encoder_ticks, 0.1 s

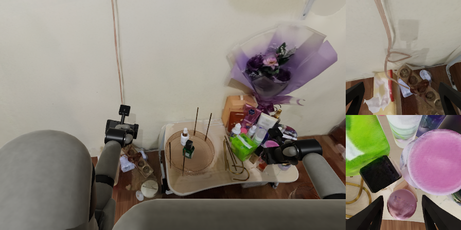R joints 13 32 9 -104 13 58 -20, 461 -363 96, 42 5 -91, 8 -100 -1, 46. L joints 6 15 1 -96 -1 38 0, 588 297 150, 74 16 -66, -1 -97 -25, 89. Torso joints 324. Base. Camera 64 59 777, 70 1 -72, 0 -100 0
2196,2417,2155,870,2192,2712,1825,46,2112,2221,2057,958,2033,2486,2047,89,324,0,0,2048

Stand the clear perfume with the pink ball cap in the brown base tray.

2192,2416,2150,877,2189,2709,1825,18,2112,2221,2057,958,2033,2486,2047,89,324,0,0,2048
